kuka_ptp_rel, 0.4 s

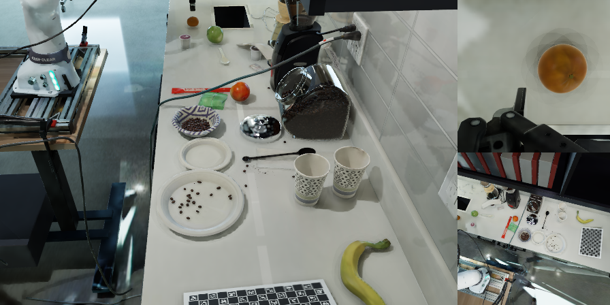R joints 31 36 16 -97 -12 132 51, 479 480 86, 0 1 -100, -2 100 1, 88. Camera 505 -1374 808, 6 76 -64, 100 -7 0

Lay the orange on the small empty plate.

PTP_REL {A1 0.23, A2 2.02, A3 -0.55, A4 -0.33, A5 -0.60, A6 2.32, A7 0.24}
